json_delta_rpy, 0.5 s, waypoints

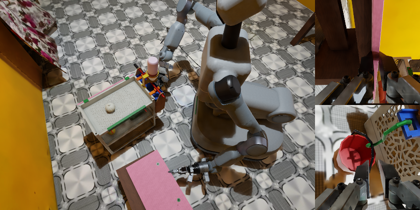R 351 -84 179, 10 70 -71, 75 41 52, 15. L 168 501 174, 96 29 1, -1 0 100, 8. Camera 208 707 1366, 9 -49 -87, -98 -18 0

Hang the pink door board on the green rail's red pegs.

{"right": {"position": {"x": 0.2, "y": 0.2, "z": 0.0}, "rotation": {"roll": -0.1, "pitch": 0.0, "yaw": 0.0}}, "left": {"position": {"x": -0.2, "y": -1.2, "z": 50.9}, "rotation": {"roll": -0.2, "pitch": 0.3, "yaw": 0.1}, "grip": 0.00}}
